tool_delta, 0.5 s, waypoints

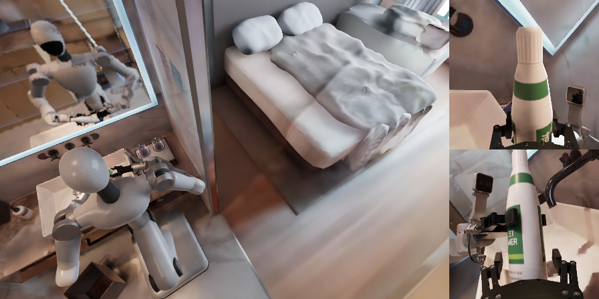R -732 1249 644, -95 -7 -29, -29 45 85, 70. L -778 1209 648, 33 -8 94, 70 -65 -30, 51. Camera 1730, 0 84 55, 100 0 0

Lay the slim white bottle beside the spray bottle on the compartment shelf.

R500500505500500500440 L501500500500500500459
